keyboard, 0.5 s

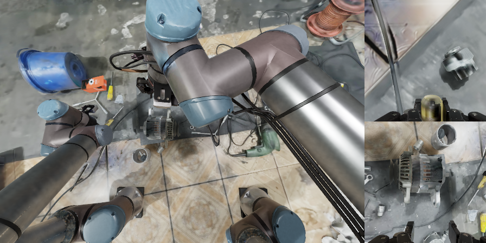R -91 430 200, -26 96 7, -97 -26 0, 51. L -467 715 121, -3 100 -5, -82 0 58, 30. Camera 739, -1 97 23, 100 1 0

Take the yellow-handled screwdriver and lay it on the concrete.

R> x1 L> x25
